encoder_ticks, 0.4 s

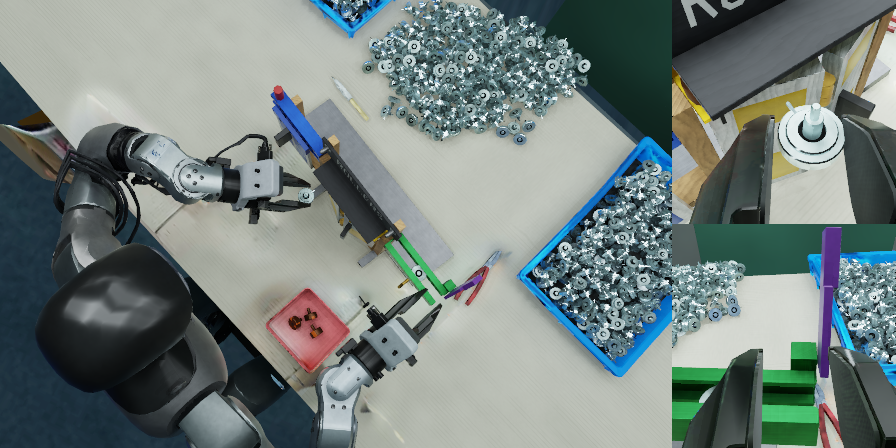R joints -6 -55 -17 -50 78 33 -42, 306 -212 232, 99 -4 -15, -5 -100 -3, 23. L joints -56 59 -18 -37 -103 58 34, 287 29 205, 63 -63 -46, -71 -70 -1, 24. Camera 201 -133 1013, 11 12 -99, 72 -69 0
1985,1426,1852,1476,2934,2422,1572,23,1409,2720,1848,1625,874,2710,2433,24

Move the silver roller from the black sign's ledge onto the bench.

1857,1228,1786,1662,3208,2528,1595,24,1403,2775,1796,1536,1227,2792,2119,0
